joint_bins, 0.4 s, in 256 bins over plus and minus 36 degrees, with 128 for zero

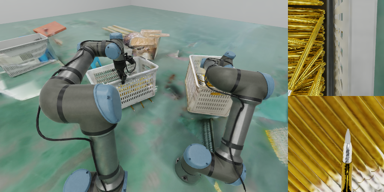R joints -122 -129 -68 -64 103 -240, 619 -757 134, 22 12 -97, -47 88 0, 8. L joints -101 -108 -72 -95 89 61, 560 27 297, -8 -2 -100, -95 -30 9, 10. Camera -183 33 840, 71 -16 -68, -21 -98 0

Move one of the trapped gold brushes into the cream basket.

128 129 128 127 128 128 143 128 128 128 128 128 128 1
